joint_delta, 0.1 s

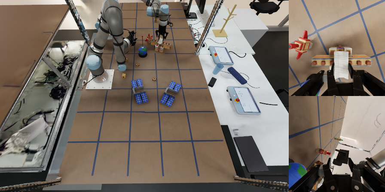R joints 103 -55 147 -255 -41 -119, 342 49 191, 43 88 -20, -14 29 95, 55. L joints -105 -121 -85 -64 90 -83, 615 68 127, 1 1 -100, 92 -38 1, 43. Camera 434 -1131 991, -1 49 -87, 100 -1 -1

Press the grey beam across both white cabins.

L500499498503500500460
